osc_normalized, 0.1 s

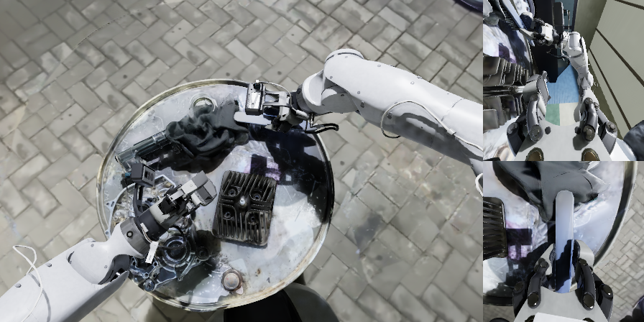R 567 -179 40, 22 45 -86, 90 -44 0, 32. L 434 18 172, 34 -94 8, 1 9 100, 57. Camera 277 -7 765, 28 -9 -96, -32 -95 -1

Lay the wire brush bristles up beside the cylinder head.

[-0.007, -0.008, -0.006, 0.000, 0.000, 0.000, 1.00, 0.000, 0.000, 0.000, 0.000, 0.000, 0.000, 0.04]
